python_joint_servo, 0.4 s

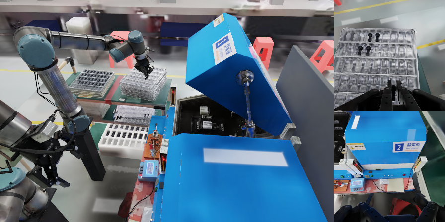R joints -72 -53 -111 -76 82 -164, 377 -312 427, 51 1 -86, -1 -100 -2, 88. L joints -47 -85 -115 -55 100 -211, 427 522 229, 8 30 -95, 97 -26 0, 13. Camera 672 -604 944, -8 74 -67, 100 10 -1
right.servo_j([-1.260, -0.933, -1.938, -1.329, 1.426, -2.860])
right.gripper.move(0.088)
left.servo_j([-0.829, -1.483, -1.999, -0.964, 1.738, -3.687])
left.gripper.move(0.013)

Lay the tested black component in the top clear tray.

left.servo_j([-0.808, -1.528, -2.027, -0.886, 1.731, -3.657])
left.gripper.move(0.000)
